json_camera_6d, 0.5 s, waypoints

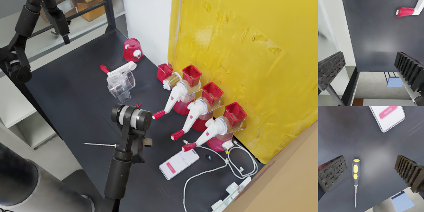R -69 171 894, 16 53 83, 3 84 -54, 80. L -450 -325 1077, -6 55 83, 64 67 -39, 80. Camera 947, 1 -53 -85
{"right": {"position": [-0.069, 0.171, 0.894], "rotation": [0.987, -0.110, -0.119, 0.029, 0.841, -0.540], "gripper": 0.080}, "left": {"position": [-0.450, -0.325, 1.077], "rotation": [0.769, -0.507, 0.389, 0.637, 0.666, -0.390], "gripper": 0.080}}

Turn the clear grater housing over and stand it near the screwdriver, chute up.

{"right": {"position": [-0.038, 0.182, 0.878], "rotation": [0.994, -0.103, -0.047, 0.062, 0.844, -0.533], "gripper": 0.080}, "left": {"position": [-0.451, -0.325, 1.077], "rotation": [0.769, -0.507, 0.390, 0.637, 0.666, -0.389], "gripper": 0.080}}
